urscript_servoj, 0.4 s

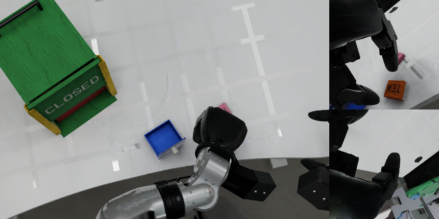R joints 44 -42 -21 -48 -3 26 -11, 202 -234 181, 46 49 -74, 88 -32 34, 70, tips -12 46 131, -11 127 129, -47 46 61. L joints -46 -1 -83 17 53 47 -25, 245 -89 49, 3 20 -98, -64 76 13, 41, tips 0 -59 129, 0 -108 135, -43 -44 60. Camera 124 45 951, 23 -5 -97, -20 -98 0
servoj([0.7764, -0.7256, -0.3628, -0.8354, -0.0522, 0.4453, -0.1954]) # right
rq_move(74) # right
set_thumb([-0.012, 0.046, 0.131]) # right
set_index([-0.011, 0.127, 0.129]) # right
set_middle([-0.047, 0.046, 0.061]) # right
servoj([-0.7945, -0.0221, -1.4474, 0.2952, 0.9324, 0.8275, -0.4362]) # left
rq_move(144) # left
set_thumb([0.000, -0.059, 0.129]) # left
set_index([0.000, -0.108, 0.135]) # left
set_middle([-0.043, -0.044, 0.060]) # left

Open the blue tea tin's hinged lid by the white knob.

rq_move(60) # right
set_index([-0.011, 0.126, 0.129]) # right
set_middle([-0.047, 0.046, 0.060]) # right
servoj([-0.6581, 0.0336, -1.3311, 0.2476, 0.8670, 0.8074, -0.2318]) # left
rq_move(123) # left
set_thumb([0.000, -0.058, 0.129]) # left
